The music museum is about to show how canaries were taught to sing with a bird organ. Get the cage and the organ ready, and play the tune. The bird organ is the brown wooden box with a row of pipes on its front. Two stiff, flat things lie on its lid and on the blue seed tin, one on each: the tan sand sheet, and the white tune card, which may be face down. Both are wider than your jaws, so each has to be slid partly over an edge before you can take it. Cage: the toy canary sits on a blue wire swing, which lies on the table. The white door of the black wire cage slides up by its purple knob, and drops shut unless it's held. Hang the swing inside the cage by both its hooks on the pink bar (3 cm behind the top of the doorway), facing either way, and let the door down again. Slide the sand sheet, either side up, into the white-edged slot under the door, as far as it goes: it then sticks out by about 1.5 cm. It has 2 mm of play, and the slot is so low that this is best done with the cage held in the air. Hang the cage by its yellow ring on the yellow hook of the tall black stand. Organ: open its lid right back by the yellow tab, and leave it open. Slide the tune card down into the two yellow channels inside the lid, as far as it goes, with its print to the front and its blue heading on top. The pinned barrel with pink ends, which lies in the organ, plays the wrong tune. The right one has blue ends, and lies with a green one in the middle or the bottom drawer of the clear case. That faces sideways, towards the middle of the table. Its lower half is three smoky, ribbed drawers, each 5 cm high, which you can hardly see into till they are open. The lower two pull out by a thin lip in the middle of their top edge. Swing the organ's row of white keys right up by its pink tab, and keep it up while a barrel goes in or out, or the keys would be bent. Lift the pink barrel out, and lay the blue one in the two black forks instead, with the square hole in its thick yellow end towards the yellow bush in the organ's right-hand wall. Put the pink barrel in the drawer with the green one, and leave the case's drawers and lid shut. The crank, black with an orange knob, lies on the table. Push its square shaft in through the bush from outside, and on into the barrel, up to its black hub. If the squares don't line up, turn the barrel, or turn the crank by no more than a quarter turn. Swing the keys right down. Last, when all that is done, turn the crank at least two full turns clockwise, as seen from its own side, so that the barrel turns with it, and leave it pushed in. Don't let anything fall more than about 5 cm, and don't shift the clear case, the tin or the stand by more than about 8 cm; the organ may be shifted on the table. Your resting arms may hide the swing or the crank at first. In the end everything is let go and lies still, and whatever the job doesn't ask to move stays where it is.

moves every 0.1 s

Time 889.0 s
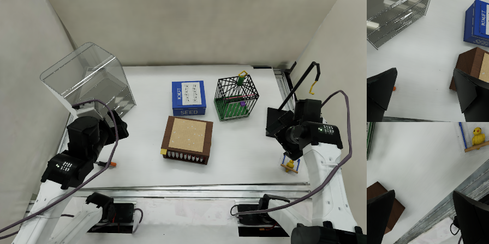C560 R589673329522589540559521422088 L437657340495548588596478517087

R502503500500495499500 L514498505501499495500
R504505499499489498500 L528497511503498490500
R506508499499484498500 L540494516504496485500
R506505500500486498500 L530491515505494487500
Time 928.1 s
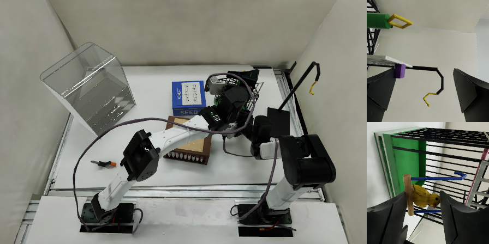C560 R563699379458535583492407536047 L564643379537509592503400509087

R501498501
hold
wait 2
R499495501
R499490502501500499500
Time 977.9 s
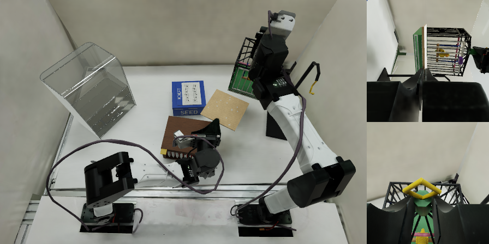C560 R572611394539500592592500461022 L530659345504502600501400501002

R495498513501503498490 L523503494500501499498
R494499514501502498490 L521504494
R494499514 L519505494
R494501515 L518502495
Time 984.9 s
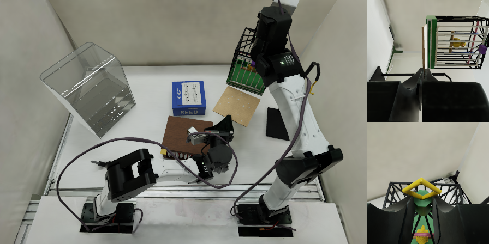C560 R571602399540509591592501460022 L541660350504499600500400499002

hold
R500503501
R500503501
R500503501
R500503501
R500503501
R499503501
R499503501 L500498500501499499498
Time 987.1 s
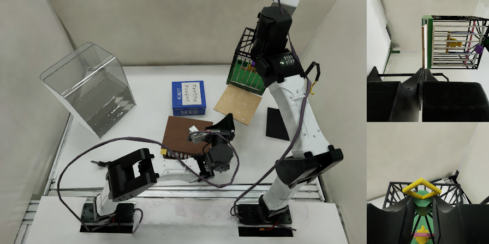C560 R571602398540509591592501460022 L542658350504497600498400497002

hold
hold
hold
hold
hold
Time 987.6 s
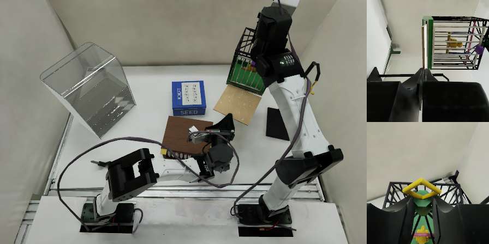C560 R571602398540509591592501460022 L542658350503498600499400498002

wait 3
L500500500
hold
L501500501
L501500501
L502501502
L502501503500500499498
L503501504
L503501504
L504502505500499499498
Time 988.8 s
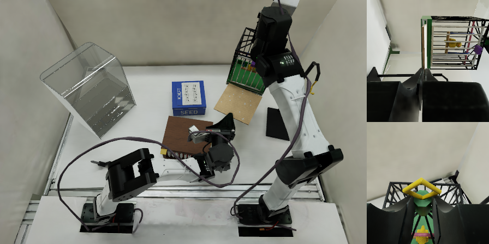C560 R571602398540509591592501460022 L542657351503497600498400497002

L504504506
L504505507
L504508508500499499498
L505508509
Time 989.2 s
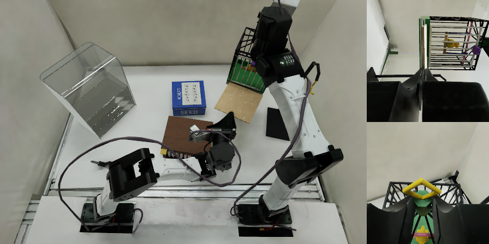C560 R571602398540509591591501459022 L543656351502497600497400497002

L505508510
L504508509
R498502500 L503508508
R499502500 L502508508
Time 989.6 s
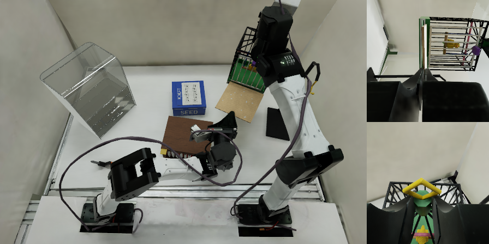C560 R572602398541509591591501459022 L543656352502497600496400497002

R499502500 L502508508
R499502500 L502508507
R498502500 L501508506
R498503499 L501506504
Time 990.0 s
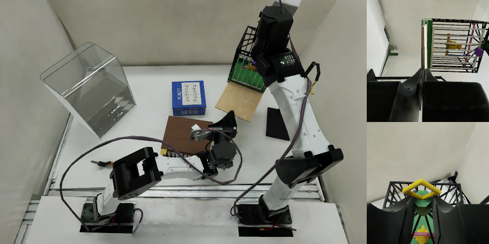C560 R572602399541509591591501459022 L543658354501497600497400497002

R498503499 L502502501
L502497496
R500498500 L501496495
R500496500 L500496495
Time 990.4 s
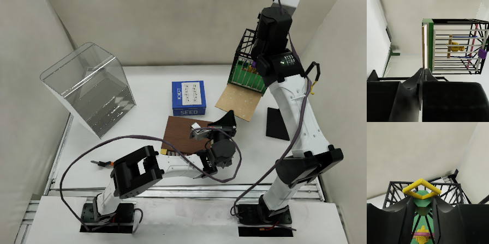C560 R571603399540511591592500460022 L544659355502497600498400497002

R500496500 L500496495
R500496500 L500496495
R500496500 L499496496
R501496500 L499496498
R501496500 L499496498
R501496500 L499496498
R501496500 L500496498
R501496500 L502496496500497499498
R502496500 L504497495500495499498
R502497500 L506496496500494499498
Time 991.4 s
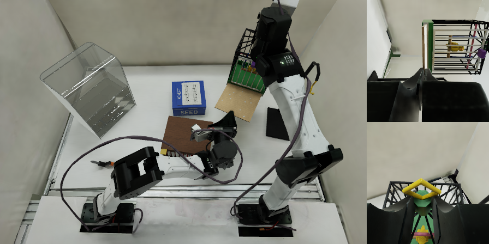C560 R571603399540510591591500460022 L544659354499498600498400498002

R501497500 L507498499500493499498
L508499502501494499498
L509499503501495499498
R500502499 L507501506
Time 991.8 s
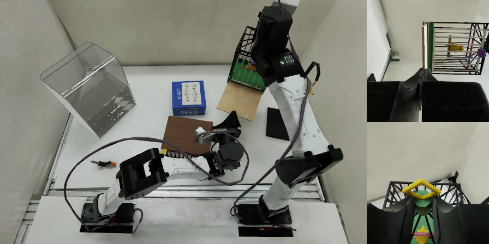C560 R571602399541508591591501459022 L546658353493498600498400498002

R500503499 L506502509
R500504499 L505502512500501500498
R500504499 L506503513
R500504499 L506503512
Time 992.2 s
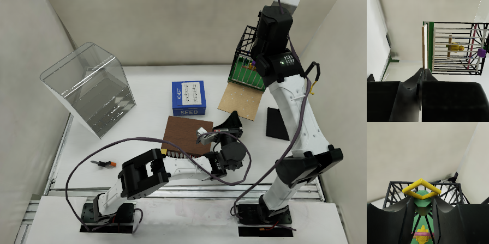C560 R571601399541508591591501459022 L546658353492498600497400498002

R500504499 L506502514
R500504499 L506500515501501500498
R499505499 L506501515
R498506499 L505502514
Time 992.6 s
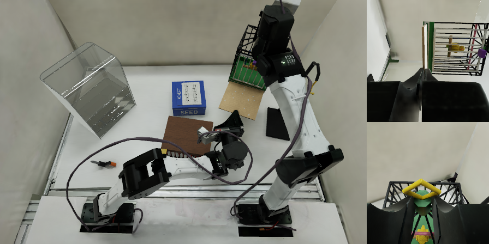C560 R572601399541507591591501459022 L547658353491498600497400498002

R497506499 L503502513
R498505500 L502501513
R498505500 L502501513
R498504500 L502500513
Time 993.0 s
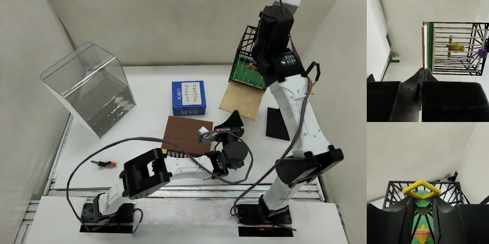C560 R572602399541508591591501459022 L548658354491498600498400498002

R498503500 L502500512
R498503500 L502500510
R498502500 L501499505
L501497501
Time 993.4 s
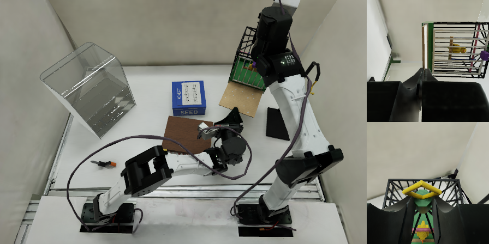C560 R571603398540511591591501459022 L548660358493497600500400497002

R500497501 L500496496
R503494502 L501494493501500497498
R503494502 L501494493501500497498
R503494502 L500494494501500497498
R503494502 L499494495501499497498
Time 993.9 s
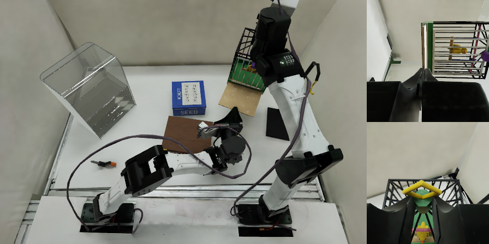C560 R571604398540511591592501460022 L548660359493497600500400497002

R503495502 L499495496501499497498
R502496502 L499496496
R501497501 L499497497
L499498498
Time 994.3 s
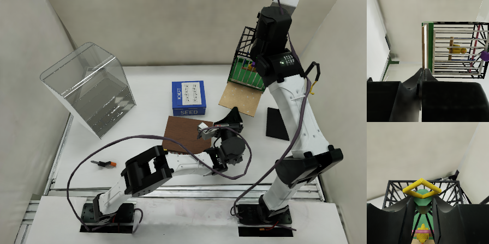C560 R571602398540509591592501460022 L548659358492497600498400497002

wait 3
R500502500
R500502500
R500502500
R500502500
R500502500
hold
L500498503503500499508
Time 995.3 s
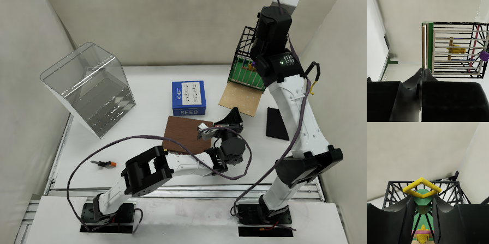C560 R571602399540509591592501460022 L548658358492496600497400496002

L500495505506500498500
L501498507508500498500
L503505508508500501508
L508508512505501503500
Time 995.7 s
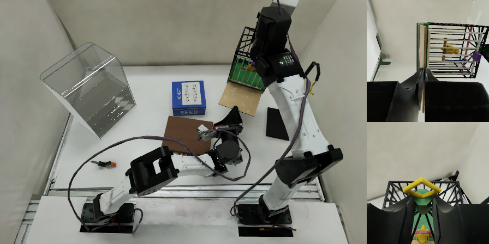C560 R571602399540509591592501460022 L548658358490491599491401490004

L512509518502502505500
L513506523501502507500
L514506526500502509500
L515508528500503509500
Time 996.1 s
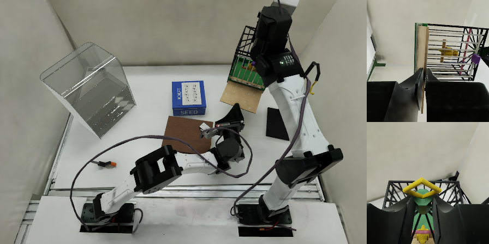C560 R571602399540508591591501459022 L549657361489490599488401488005

R500502499 L515508528499503510500
R499504499 L513508524499504510500
R498505498 L514507523500504510500
R497506498497499499490 L514505522500505509500
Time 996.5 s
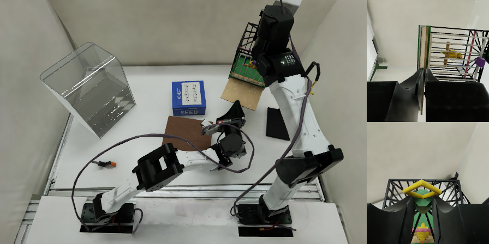C560 R572601399541507591591503458022 L550658365487491599490401489004

R497506498497499499490 L515503522500505509500
R497506498497499499490 L513501520500506508500
R497507498497498499490 L513500521501506508500
R497507499496498500490 L512499522501506507500
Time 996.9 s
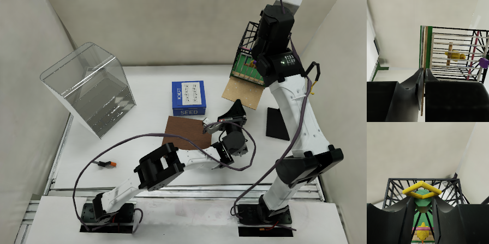C560 R573600399542506590590503458022 L552659367486491599491401490004

R497507499497498500490 L513498524502506507500
R497507499497498500490 L512497522502506506500
R497506499497498500490 L510495520502506505500
R497505499497499499490 L509494517502506505500
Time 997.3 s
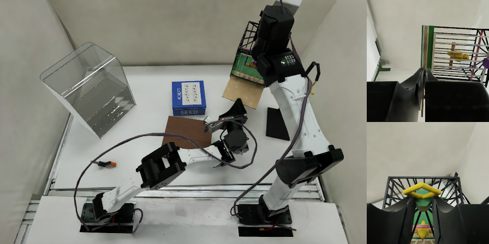C560 R572601399541507591591502458022 L553660368486492599493401491004

R498505499 L508494516502506505500
R499504499 L508493516503506505500
R499502499 L507492516503506504500
L506491515503506504500
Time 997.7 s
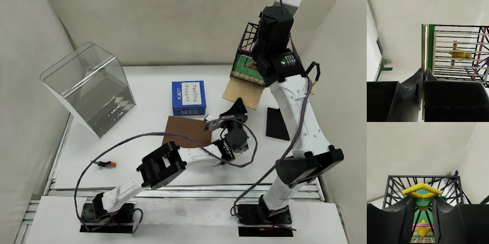C560 R572602399541509591591502459022 L554661371488491599496401491003

L505490510502505502500
L504490504502503500500
R504496502 L504491497502503499500
R506495502 L504491494502502498500
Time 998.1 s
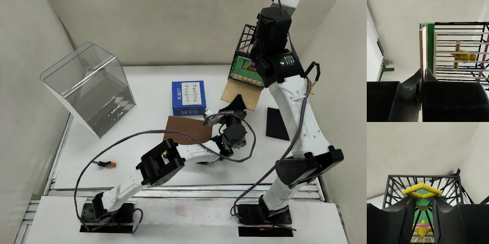C560 R570603398539511591592502461022 L554661374491491599498400490003

R505496502 L503491494502502498500
R505496502 L503492494501502498500
R505496502 L503492494501501498500
R504496502 L502492495
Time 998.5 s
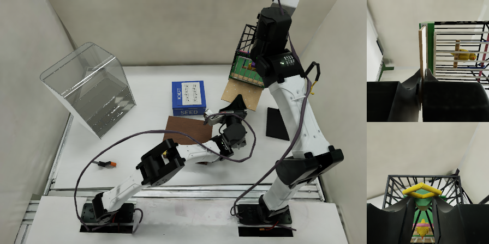C560 R570603398540510591592501460022 L555661374492490599498401490003

R504497502 L501493495
R503497502 L500493496
R502497502 L499494497
R500498502 L498494499
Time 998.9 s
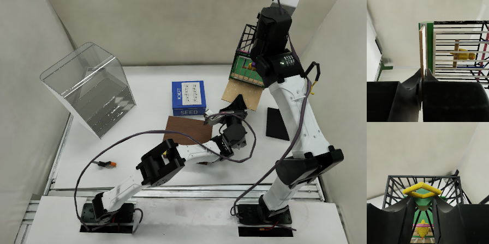C560 R571603398540510591592500460022 L555660374492490599498401489003

R500498502 L498495499
R500498502 L498495500
R500499502 L498496500
L498497500
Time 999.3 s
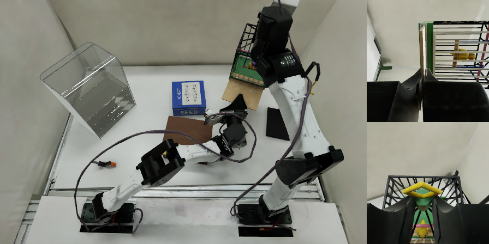C560 R571602398540509591592500460022 L555660374492489599497401489003

R500501502 L498499500
R500502502 L498499500
R500502502 L498499500
R500502502 L498499500
R500501502 L498499500
R500502502 L498499500
R500501502 L498499500
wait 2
